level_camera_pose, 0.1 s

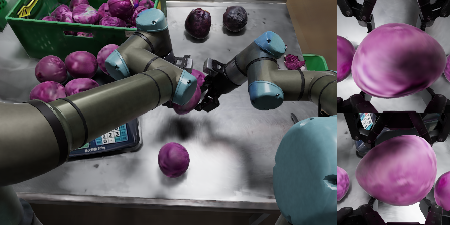R 79 720 530, -54 84 8, 15 0 99, 70. L -10 716 542, 16 99 -3, -16 0 -99, 81. Camera 859, -3 83 56, 100 3 0
R520680382446584508515500599070 L498679386516599497484500401081

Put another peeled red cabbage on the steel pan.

R515678383445583506512500599070 L495677385517599498487500401080
